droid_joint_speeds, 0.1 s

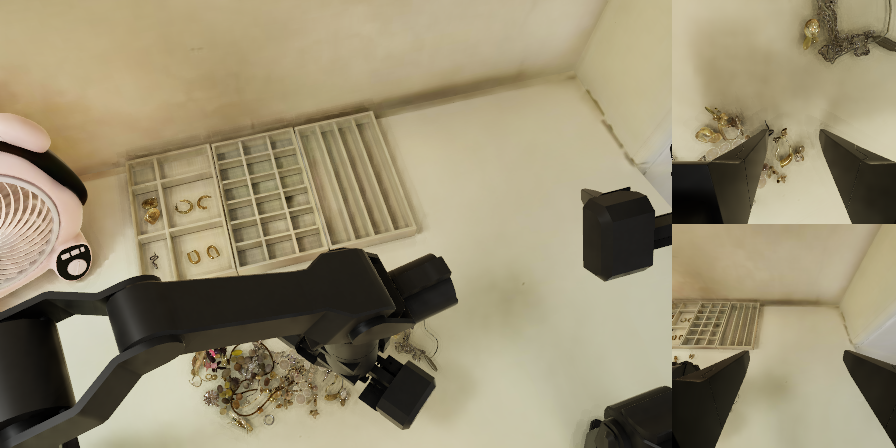R joints -49 40 66 -66 2 2, 191 -268 289, 76 15 -64, 20 -98 0, 86. L joints -19 110 73 -52 3 -28, 113 -15 17, -5 -3 -100, -66 -75 5, 46. Camera -60 16 721, 48 -4 -88, -8 -100 0

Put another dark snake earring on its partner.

[0.00, 0.00, 0.00, 0.00, 0.00, 0.00, 0.00, 0.01, 0.02, 0.05, -0.03, 0.00, 0.01, 0.44]
